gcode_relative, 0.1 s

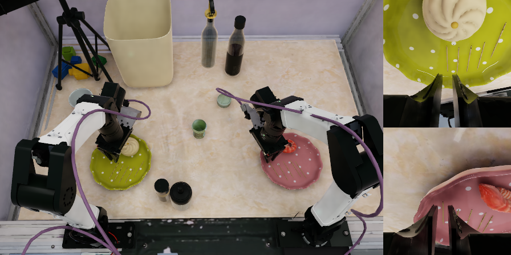R 234 -204 30, 4 2 -100, 42 -91 0, 12. L 225 275 66, 4 -1 -100, -42 -91 0, 11. Camera -159 30 953, 48 1 -88, -1 -100 -1

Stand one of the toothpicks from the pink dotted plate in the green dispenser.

T1 G91 G1 X-0.1 Y-0.1 Z-0.4 A-0.1 B0.2 C0.1 S10.0
T2 G91 G1 X0.0 Y0.0 Z0.0 A0.0 B0.0 C0.0 S10.0
